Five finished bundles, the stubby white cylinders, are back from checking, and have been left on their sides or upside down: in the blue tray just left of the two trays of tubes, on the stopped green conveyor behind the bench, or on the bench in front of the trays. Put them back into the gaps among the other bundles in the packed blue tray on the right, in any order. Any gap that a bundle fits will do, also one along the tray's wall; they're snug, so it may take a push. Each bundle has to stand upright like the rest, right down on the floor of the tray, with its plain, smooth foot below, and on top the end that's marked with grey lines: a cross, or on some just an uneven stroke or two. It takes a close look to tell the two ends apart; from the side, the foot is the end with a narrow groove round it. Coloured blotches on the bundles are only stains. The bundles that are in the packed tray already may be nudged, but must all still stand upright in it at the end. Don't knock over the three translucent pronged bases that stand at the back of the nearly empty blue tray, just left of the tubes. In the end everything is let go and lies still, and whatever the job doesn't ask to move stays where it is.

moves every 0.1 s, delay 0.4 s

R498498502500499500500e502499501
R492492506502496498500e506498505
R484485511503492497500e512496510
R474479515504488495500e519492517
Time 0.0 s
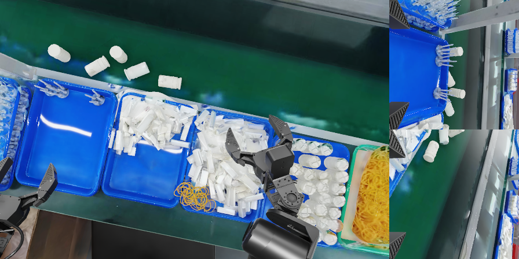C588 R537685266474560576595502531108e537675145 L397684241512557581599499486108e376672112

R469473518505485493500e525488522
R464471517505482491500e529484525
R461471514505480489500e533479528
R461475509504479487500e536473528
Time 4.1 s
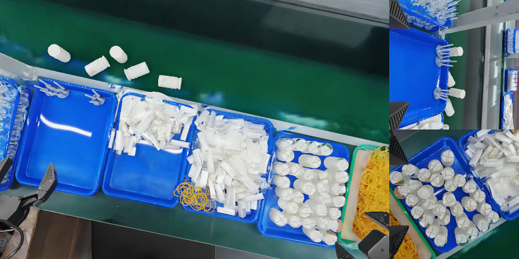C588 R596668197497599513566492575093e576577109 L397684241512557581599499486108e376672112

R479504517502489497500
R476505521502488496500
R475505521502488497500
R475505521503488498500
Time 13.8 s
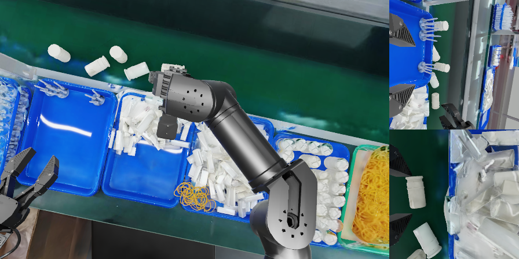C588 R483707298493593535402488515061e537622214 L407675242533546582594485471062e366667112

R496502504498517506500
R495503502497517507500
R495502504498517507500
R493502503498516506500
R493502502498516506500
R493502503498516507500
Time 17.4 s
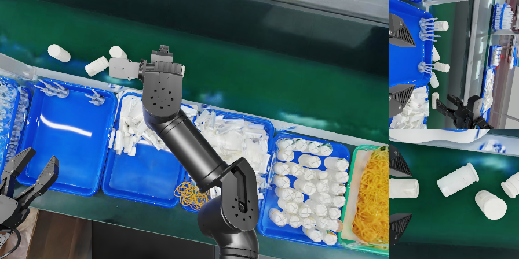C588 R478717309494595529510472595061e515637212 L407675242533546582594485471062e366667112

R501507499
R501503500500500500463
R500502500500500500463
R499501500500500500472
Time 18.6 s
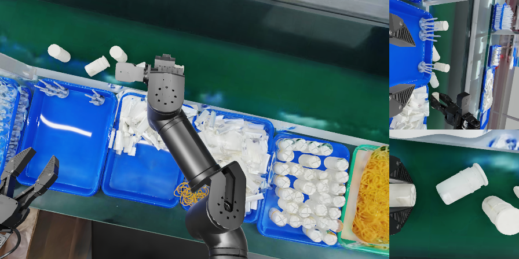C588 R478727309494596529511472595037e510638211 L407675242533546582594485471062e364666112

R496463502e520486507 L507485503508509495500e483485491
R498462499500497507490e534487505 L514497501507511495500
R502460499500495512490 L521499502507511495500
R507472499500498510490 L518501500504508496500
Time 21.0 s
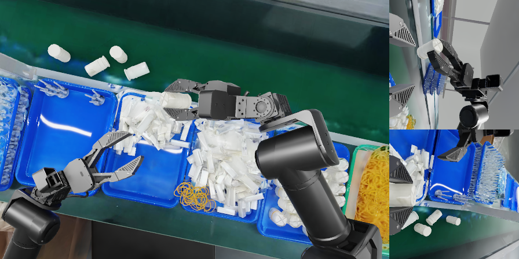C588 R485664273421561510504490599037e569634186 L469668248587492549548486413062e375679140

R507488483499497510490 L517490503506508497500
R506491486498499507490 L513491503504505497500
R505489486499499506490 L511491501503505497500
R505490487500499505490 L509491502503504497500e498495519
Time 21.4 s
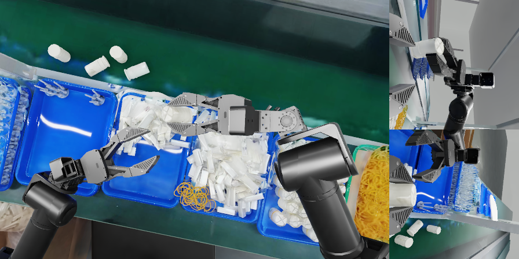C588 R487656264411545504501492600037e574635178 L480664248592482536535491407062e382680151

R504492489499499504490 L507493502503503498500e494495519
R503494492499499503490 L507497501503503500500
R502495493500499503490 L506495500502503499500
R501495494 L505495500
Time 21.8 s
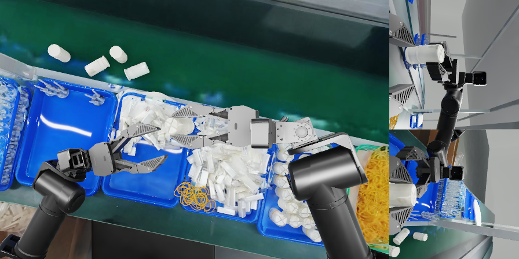C588 R489651257406535501499494600037e577634172 L485661249593475527527494404062e385679159

R502495494500499502490e504493496 L505495500501502499500e497496511
R502494495 L505495500502502499500e496495513
R502497495500500502490 L505497501502502500500
R501498496 L503497500
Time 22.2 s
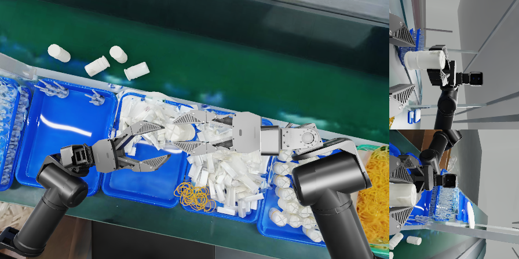C588 R490649254405530499498495600037e579633169 L487660249594473523523497403062e384678164

L501497500
L501498499
R500498501 L501498499
L501498500
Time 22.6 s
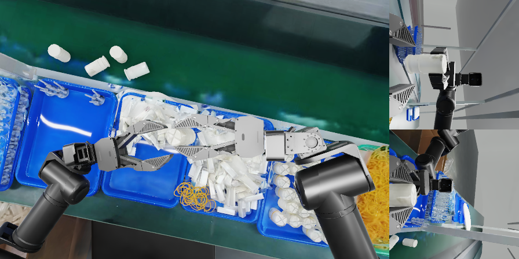C588 R491647252404528499497495600037e580631168 L488659250594472521521498402062e384677167

L501498500
L501497499
L501497499
L501497499
L501498500
L501498500
L501498500
L501498500
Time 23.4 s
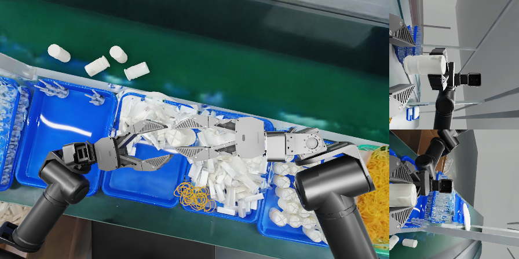C588 R491647251404527499497495600037e581631167 L488658250594472520521498402062e385677168

L501498499
L501498499
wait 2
L515495503501501498500
L528490507500501497500
L522492505
L514496505500500499489e504495514
L515497506500500499489e504494516
L512499502501501500464
L504499500500500500469
L500500500500500500478
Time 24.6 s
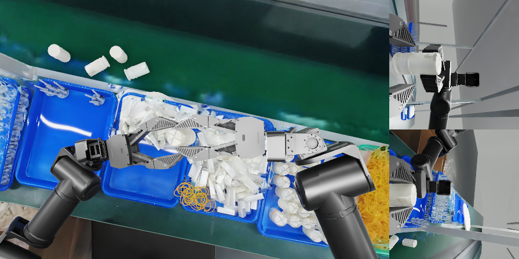C588 R491647251404527499497495600037e581631168 L496655251593469520520497402061e390676171

L500500500500500500486
L500501500500500500485
L500500500500500500485
R500500500500500500521
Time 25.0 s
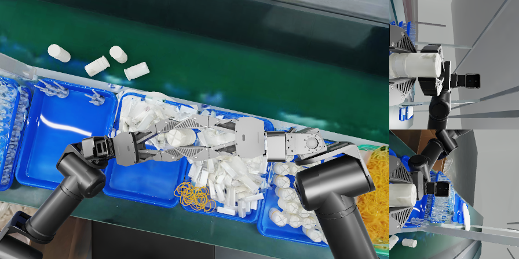C588 R491647251404527499497495600037e581631168 L500654252593468519519498402039e391675175

R500500500500500500521
R500500500500500500517
R500501500500500500507
hold
hold
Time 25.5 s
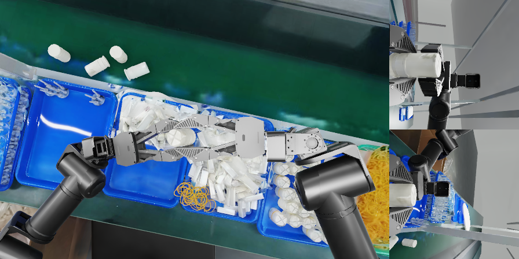C588 R491647251404527499497495600045e581631168 L500654252593468519519498402039e391675175

hold
hold
R513497500500500499507 L500501500
R526494500500500499507 L501502499500500501490
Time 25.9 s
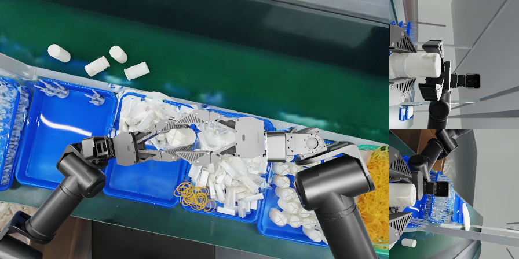C588 R491647251404527499497494600056e581631167 L500654252593468519519498402039e391675175

R530500499501500493506 L507510496500501509490e483494509
R527508495501500488500 L512518493499503516490e474490514
R525509493501501486500 L513517491500504518490
R524510492501501485500 L514516491500504518490
R522510492501500485500 L513515491500503518490
R521510492501500485500 L512514492500503518490
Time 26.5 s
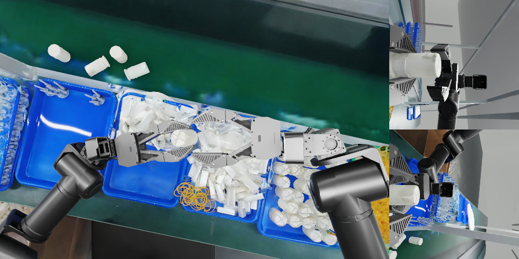C588 R500646251406533499497494600063e583626165 L501658251595477519519498402039e388674176

R521510492501500485500 L512514491500504518490
R521510492501500486500 L512515493500503518490
R519511492500501486494 L512514493501503518490
R519513491500501485494 L513514493501503517490
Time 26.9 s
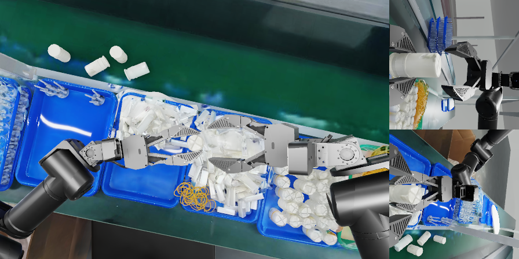C588 R510650248415552501496493600063e587614162 L507667248599504514514501401039e381669183

R518513491500500486495 L513511493500503516490
R515512492499500489500 L511509494500503514490
R512510494499500491500 L510506496500502510490
R506506496499500495500 L506503498500501505490
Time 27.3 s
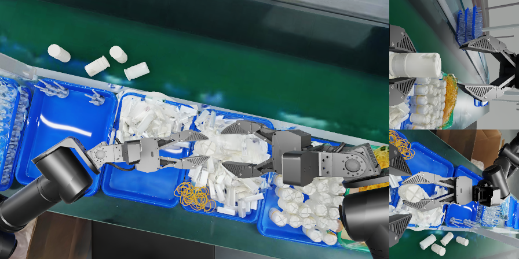C588 R518654246427568502496492600061e589603159 L512675245595531510509503400039e381663190

R504504496499500496500 L504504499500501505490
R506505496500500495500 L503505499500501506490
R506505497500500495500 L505503498501501505490e505488512
R506506496499500495500e500501499 L505504498500501505490e505487512
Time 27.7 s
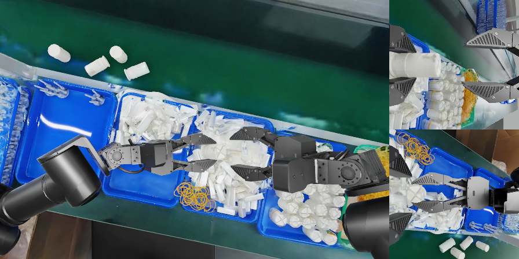C588 R524658243438578502495493600058e589595157 L516679242588547506505504400039e386658197

R505505496499500495500e500501499 L503505500500501506490
R504504497500499496500 L504504500500501506490
R503503498 L503503499500501504490
R501501498 L502500499
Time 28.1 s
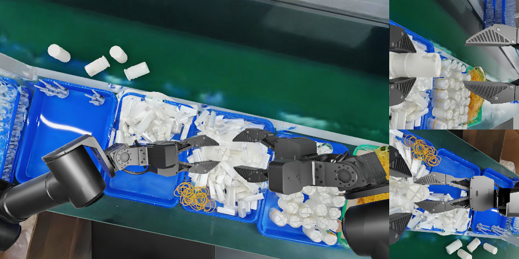C588 R526660242443582502495494600058e588593157 L517681241584553505504504400039e388655201

hold
hold
hold
hold
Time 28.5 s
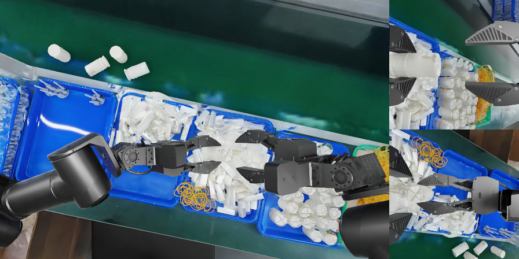C588 R528662242447585502494494600058e588594156 L518683241581559504502504400039e391652203

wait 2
R492513499
R484525499500500502500
R484523498
R488519499499500501492
R488517500499500501492
R491510499500499502470
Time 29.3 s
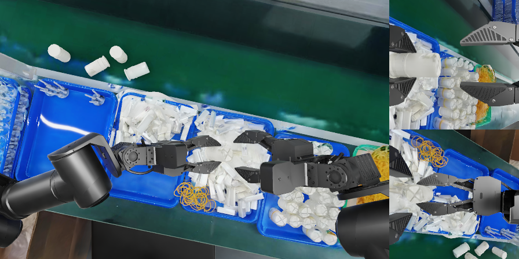C588 R526665242447585502494494600058e588595157 L518683241581559504502504400039e391652204

R497502500500500501473 Le498496503
R500500501500500500481 Le498496503
R501500502500500500489 L499500502
R501500501500501500489
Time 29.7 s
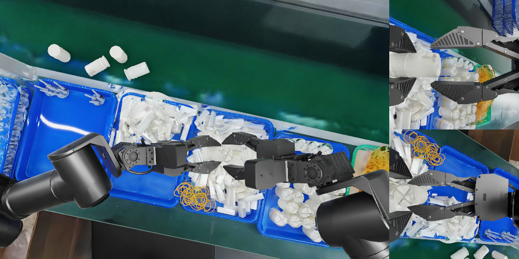C588 R521673241445584501494495600049e589603159 L518683241581559504502504400039e391652204

R501500501500501500489
L500500501501499500515
L500501501501499500515
L499501500500500500513
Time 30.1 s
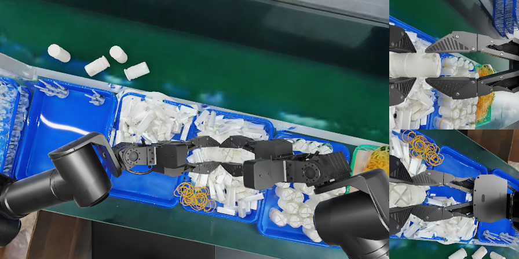C588 R520673241445583501493495600038e589605159 L518683241580559504502503400039e391651204

L499501500499500500506
hold
hold
hold
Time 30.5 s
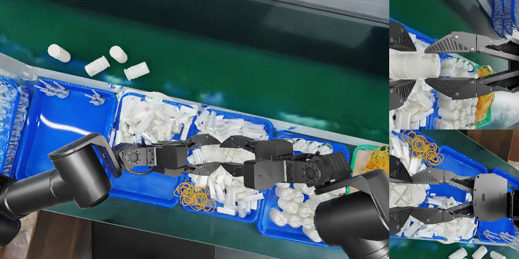C588 R520673241445583501494495600038e589604159 L519682241581559505502505400049e391651204

hold
R505493500 L490493499500500500512
R509486500 L480486498500500500512
R516480498501498496490 L476482506499493501509
R519478496502496492490 L477481511499487503500
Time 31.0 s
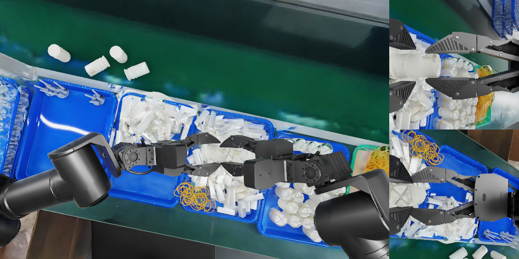C588 R520673241445583501494495600038e589603159 L518682241581559504502504400053e390651204

R515483496502497493490 L477486517499488502500
R510489495501497496490 L476491522499489501500
R508494494500498497490 L474497525498489502500
R508495494501498497490 L476498524498491502500
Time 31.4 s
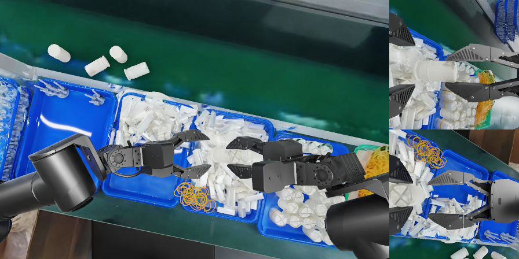C588 R525668240447585500492495600038e589597157 L511678243579561509510502400064e385650204

R508495493501498496490 L475500527499492502500
R508496493501499496490 L474502528499492501500
R509496492501498497490 L474503528499492501500
R512497489501498497490 L475504528499492502500
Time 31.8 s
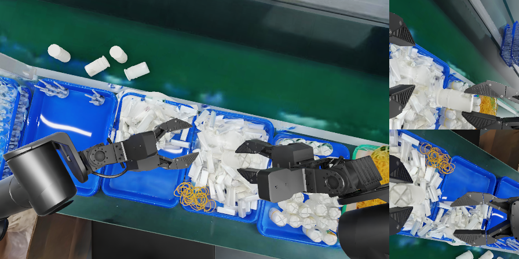C588 R529664238453588499488495599038e588590156 L501675251575563520525501403064e382651203

R513498489500498496490 L476505527499492502500
R513498487500498495490 L475505529499492501500
R513499486501497496490 L474506529499493502500
R515499486501497496490 L475506528500493502500
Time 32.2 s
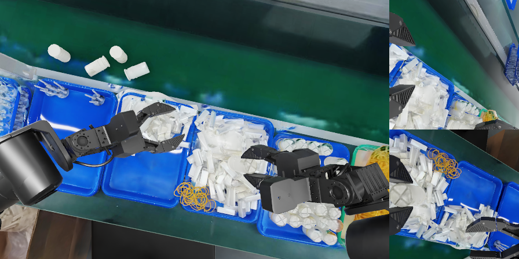C588 R533662235458591499485494599038e587583153 L491676262571565526535499406064e379650203

R516501485501498495490 L477505528500493501500
R516502484501498495490 L476508529499493501500
R516502483501498495490 L476507528499493501500
R516504483501498495490 L476507528499493502500
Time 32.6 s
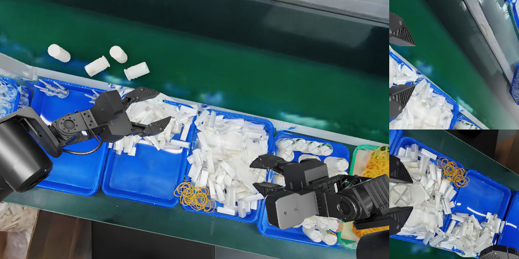C588 R539662229463593498481495598038e585577149 L481678274566568532545499411064e377648203

R516505482501497495490 L476508528499493502500
R515505482501497495490 L477508528499493501500
R515506482501498495490 L478510527499493501500
R515508482500498495490 L478510528499493502500
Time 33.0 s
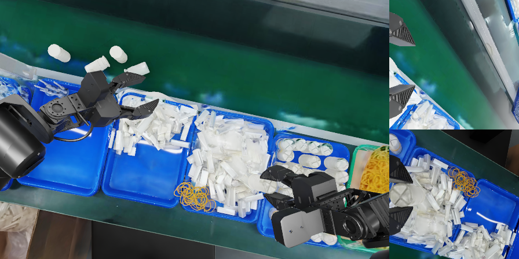C588 R545663223470595498478495597038e583571143 L472681285562569538553498415064e376647204

R515508482500498496490e496495488 L480510526499493502500
R514509483501497495490 L480511526499493501500
R513511483501497495490 L479513526499493501500
R512511483501497495490 L479513526499492502500
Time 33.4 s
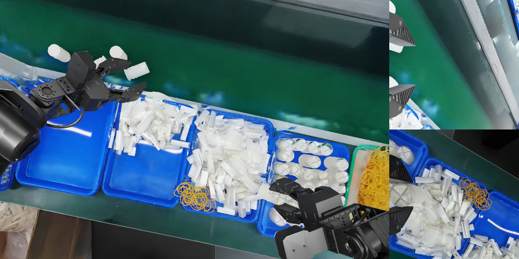C588 R552666216477597498474496596038e580566138 L463686296556571542562498421064e376645205

R511513484501497495490 L481515524499491502500
R509514486501497495490 L483514522499492502500
R507512488500498496490 L485513518499493502500
R506509491500499497490 L489508514499494501500
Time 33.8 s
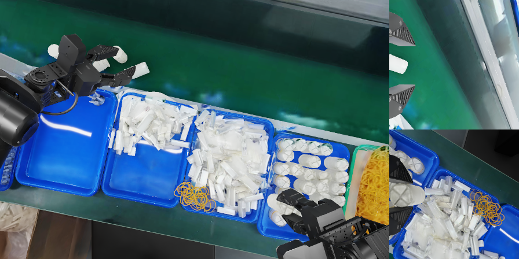C588 R558671209485599498469497595038e578564135 L454691307550573547570498428064e379643207

R503510494500498497490 L493509510499494501500
R502510496500498496490 L494508508500494501500
R500509497500499497490 L497508505500495501500
R499507497500499498490 L497508504499496501500
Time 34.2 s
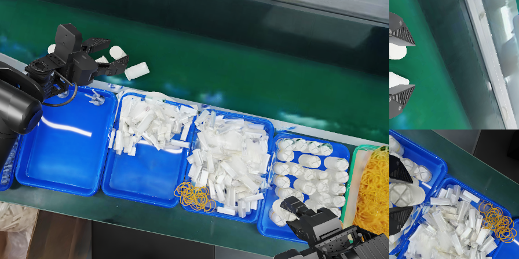C588 R562676204492600499465498594038e577562133 L448696315543575550577499436064e383642209

R499506497 L498507503499497501500
R499506497500499499490 L496505504500496501500
R500506498500498498490 L497504505500496501500
R499506497 L498507503499497500500e502496503
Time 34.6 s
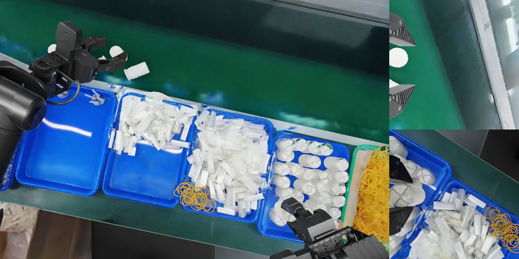C588 R563679203497600499464500593038e577562134 L445700318538576553582499443064e386642209

R499504498 L499504502e499495503
R499502499 L496501503
L498500502
L499500501
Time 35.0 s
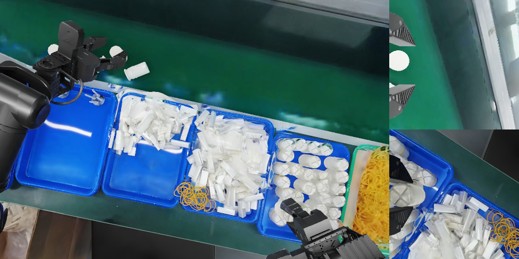C588 R564682202500600499462500592038e577562134 L444702320535577554585499447064e388642210

hold
hold
R499503500 L499502500
R498506499 L499504500
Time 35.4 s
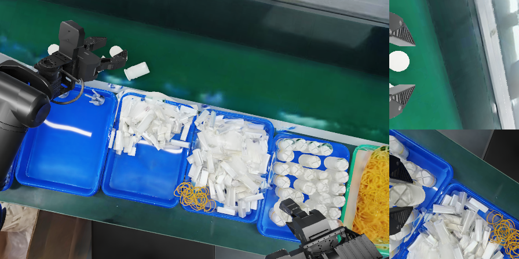C588 R564682201500600499462501592038e578563135 L444703320534577554585499448064e388641210

R497507498 L498506500
R498507498 L498508499
R499507499 L500508498500500501500
R499506499 L501507498
R500506499 L501507499
R500507499 L500507499
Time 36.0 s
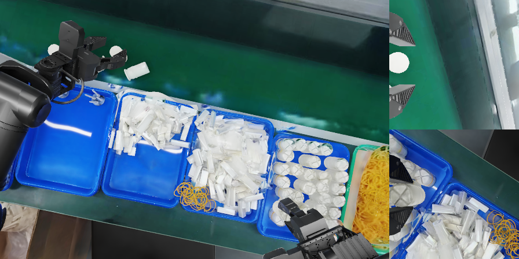C588 R563685201500600500462500592038e578563136 L443704321534577555585500448064e388641210

R500506500 L500507498
R500506500 L501508498
R501506500 L501508499
R500505499 L501507498e498497501
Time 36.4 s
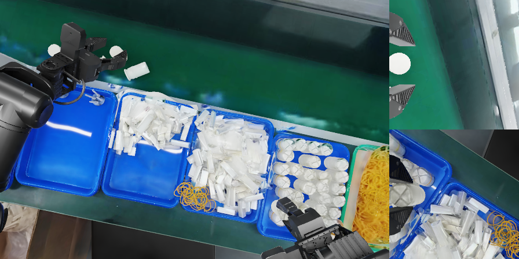C588 R563687201500600499461500592038e579565137 L443706321533577555585501448064e389642210

R500506500 L500507498e497497501
R500507500 L495507501
R500506499 L497506500
R501506499 L499506500
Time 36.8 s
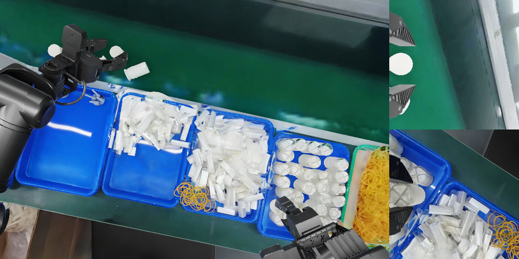C588 R563689201499600499461500592038e580566138 L443709320533577555585500448064e389642210

R501507500 L500507499
R501506500 L501506498
R500505500 L501507498
R501506500 L501508499
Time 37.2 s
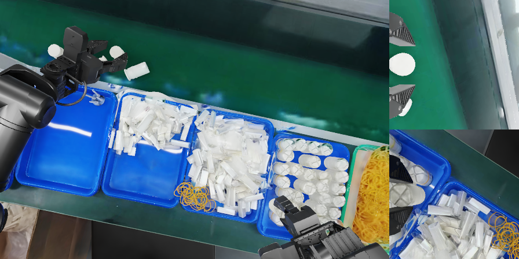C588 R563692201499600499461500592038e581567139 L442711321533577555585501448064e388641210

R501506499 L500507499
R501506499 L501507498
R500507500 L501507499
R500506500 L501507498
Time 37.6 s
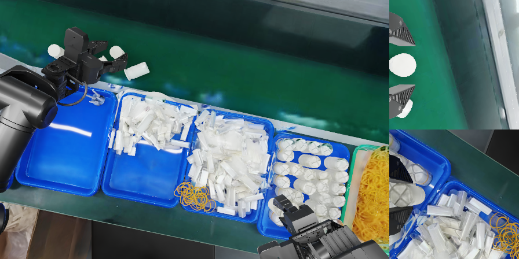C588 R563694201499600499461500592038e582569140 L442713321533577555585501448064e389642210

R500506499 L501507498
R501506499 L501508499
R501506499 L501507498
R501506500 L500507498e500497502
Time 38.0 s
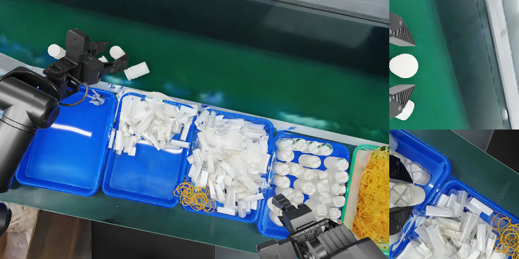C588 R563697201499600499461500592038e582570141 L442715321533577555585501448064e390642210

R501507500 L500508499e501497502
R500505500 L494507501
R500503499500500500514 L498503500500499501460
R501501500500500500509 L502500500500500500460
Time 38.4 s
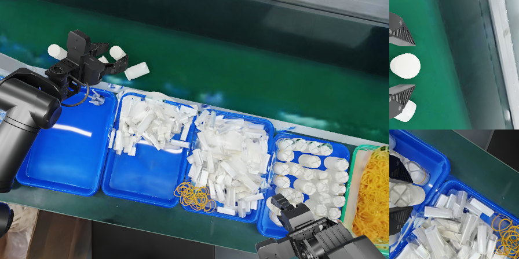C588 R563699201499600499461500592038e583572142 L442717320534577555585500448064e391642210

R501500499500500500506 L503500499500500500468
L502500499500500500486
L502500499500500499486
L501501499499500499486
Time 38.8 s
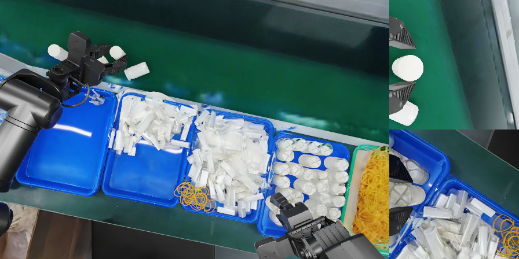C588 R563701201499600500461500592042e584573143 L441719321532577555586501448047e391642210

hold
hold
hold
hold
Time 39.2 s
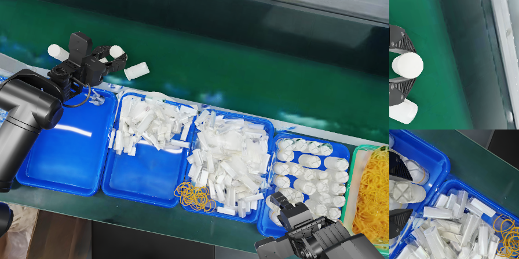C588 R563701201499600500461500592045e584573143 L442719321532577555586501448039e391642210

hold
R500488501 L502486499
R500476501 L504472499
R499476504506500503500 L504462503
R497481504512499507500 L505461503
R497487501510499507500 L504461500499502496490
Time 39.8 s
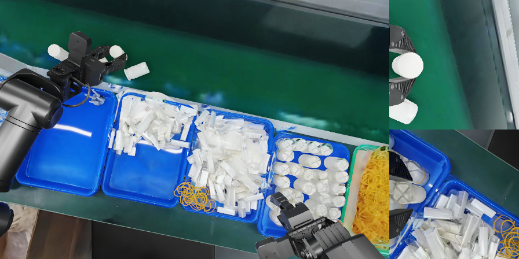C588 R563700201499600499461500592045e583572142 L442719320532578554586500448039e391641210

R497491502508499505500 L504460499496503492490
R496492504509499505500 L501460500495502491490
R499495501505500503500 L500474501498501495490
R497495502505500504512 L501477497497501494490
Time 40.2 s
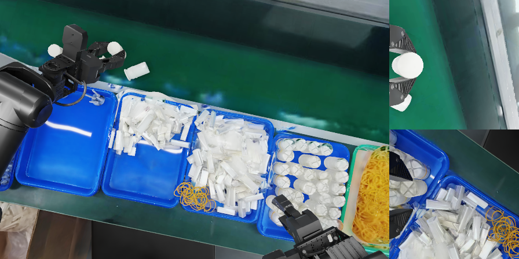C588 R561692202492599510460488591045e579565136 L444706319534578553585498448039e387638211

R492493507509499506512 L508473489493503491490
R494493506509499505509 L507468493495503491490
R491494506509499506500 L510472489494502490490
R488493508510499507500 L513478481492503489490
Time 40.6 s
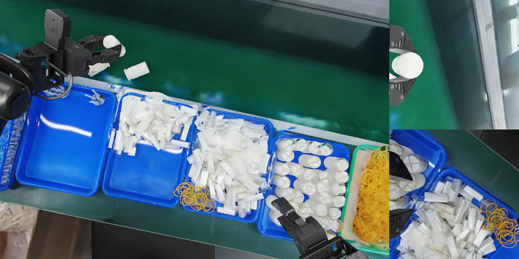C588 R559689203486597520460476589047e577564131 L445693318544577546583486445039e384632213

R491495506507500506500 L511481486495502491490
R490495507507500506500 L513484485495502491490
R487495509510499506500 L518487478493503489490
R487496507508499505500 L515491479494503491490
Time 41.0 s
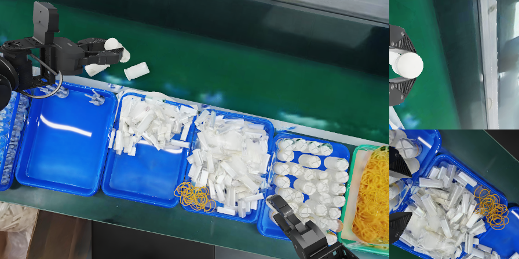C588 R555686206476591533461460583057e577564127 L451683311557574535576468444039e383629214

R485496507508499506500 L515493479494503491490
R483495510510499507500 L520494475493503490490
R484497508508499506500 L518496476493503491490
R485497508508499506500 L519498476494503491490
